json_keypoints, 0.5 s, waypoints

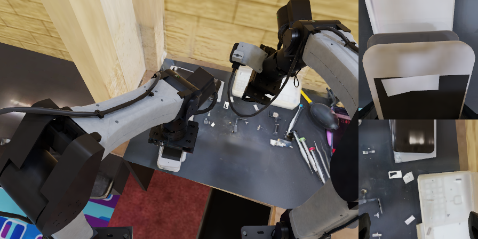R 374 -180 106, 22 28 -93, 92 -39 11, 93. L 231 25 49, -4 4 -100, -26 -96 -3, 60. Camera 0 15 703, 42 -1 -91, -2 -100 0
{"right": {"points": [347.4, -213.0, 218.3, 322.5, -157.8, 100.2, 426.2, -201.5, 112.1]}, "left": {"points": [235.2, 19.9, 168.7, 220.2, -14.0, 47.8, 241.3, 63.2, 50.0]}}

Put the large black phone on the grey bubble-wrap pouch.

{"right": {"points": [336.6, -226.4, 227.5, 310.9, -169.6, 110.1, 416.5, -211.3, 122.4]}, "left": {"points": [281.3, 13.4, 161.4, 275.3, -4.8, 41.3, 285.0, 33.6, 41.6]}}
